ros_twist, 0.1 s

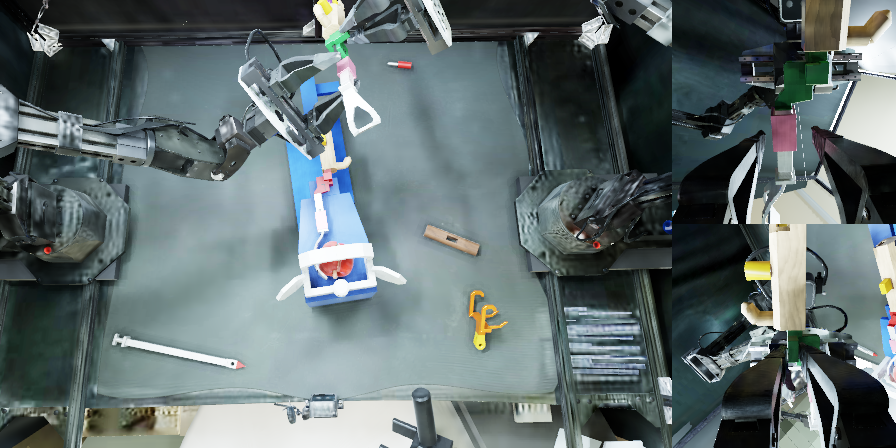R 177 -45 341, -7 81 -58, -38 -56 -73, 8. L 120 -35 336, 37 -82 44, 39 57 73, 36. Camera -198 -18 812, 25 -1 -97, -2 -100 1

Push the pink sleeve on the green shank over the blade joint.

right_twist: {linear: {x: 0.000, y: 0.000, z: 0.000}, angular: {x: 0.00, y: 0.00, z: 0.00}}
right_gripper: {position: 0.000}
left_twist: {linear: {x: -0.005, y: 0.003, z: 0.003}, angular: {x: -0.05, y: 0.02, z: -0.03}}
left_gripper: {position: 0.036}
